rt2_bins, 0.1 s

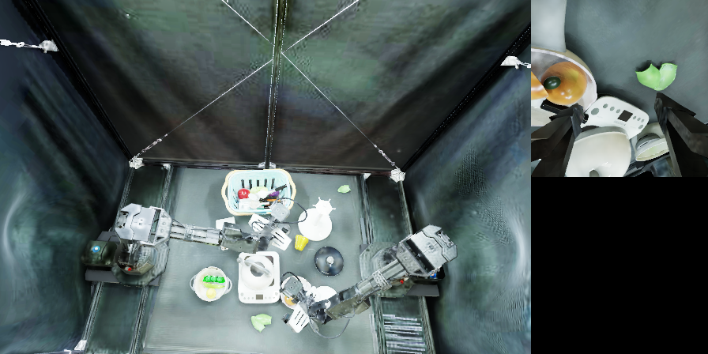R -164 -91 79, 5 50 -86, -76 58 29, 63. L 107 -46 170, 55 -42 -73, 58 81 -3, 29. Camera -241 30 1202, 46 -2 -89, 4 -100 4

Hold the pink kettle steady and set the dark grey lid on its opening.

0 128 128 128 128 128 128 0 130 129 127 128 125 122 134
